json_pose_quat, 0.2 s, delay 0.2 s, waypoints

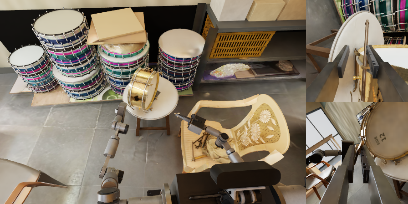R 532 23 362, 55 84 2, 72 -46 -53, 8. L 719 386 198, 81 -14 -57, 53 -25 81, 25. Camera -46 230 1328, 58 -4 -81, -7 -100 1
{"right": {"position": [0.532, 0.023, 0.362], "rotation": [0.500, -0.683, -0.150, -0.512], "gripper": 0.008}, "left": {"position": [0.719, 0.386, 0.198], "rotation": [0.329, 0.721, 0.518, 0.323], "gripper": 0.025}}

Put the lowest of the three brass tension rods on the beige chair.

{"right": {"position": [0.533, 0.023, 0.362], "rotation": [0.498, -0.685, -0.150, -0.510], "gripper": 0.000}, "left": {"position": [0.723, 0.390, 0.200], "rotation": [0.321, 0.722, 0.524, 0.319], "gripper": 0.026}}
